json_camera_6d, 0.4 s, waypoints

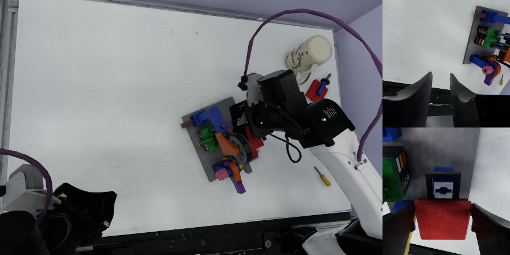R 157 0 641, -32 -9 94, 89 -38 27, 72. L -168 135 431, 2 -48 88, 80 -52 -30, 23. Camera 700, 23 -12 -97
{"right": {"position": [0.157, 0.000, 0.641], "rotation": [-0.334, -0.922, -0.197, 0.887, -0.378, 0.266], "gripper": 0.072}, "left": {"position": [-0.168, 0.135, 0.431], "rotation": [-0.605, -0.704, -0.371, 0.796, -0.524, -0.303], "gripper": 0.023}}

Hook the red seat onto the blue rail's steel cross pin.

{"right": {"position": [0.157, 0.000, 0.641], "rotation": [-0.333, -0.922, -0.196, 0.886, -0.377, 0.269], "gripper": 0.082}, "left": {"position": [-0.168, 0.135, 0.431], "rotation": [-0.604, -0.704, -0.374, 0.796, -0.524, -0.302], "gripper": 0.023}}
